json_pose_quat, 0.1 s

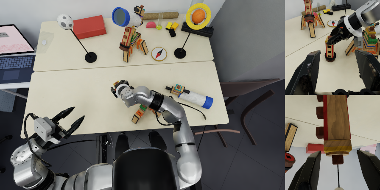R 352 114 135, 57 42 -71, -58 81 1, 48. L 202 231 262, 72 -63 -28, -66 -75 1, 47. Camera 138 0 703, 27 -1 -96, -5 -100 0
{"right": {"position": [0.352, 0.114, 0.135], "rotation": [0.362, -0.279, 0.881, 0.123], "gripper": 0.048}, "left": {"position": [0.202, 0.231, 0.262], "rotation": [0.213, 0.749, -0.280, 0.561], "gripper": 0.047}}

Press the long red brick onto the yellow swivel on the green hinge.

{"right": {"position": [0.359, 0.116, 0.127], "rotation": [0.365, -0.280, 0.880, 0.118], "gripper": 0.047}, "left": {"rotation": [0.214, 0.749, -0.280, 0.561], "gripper": 0.048}}
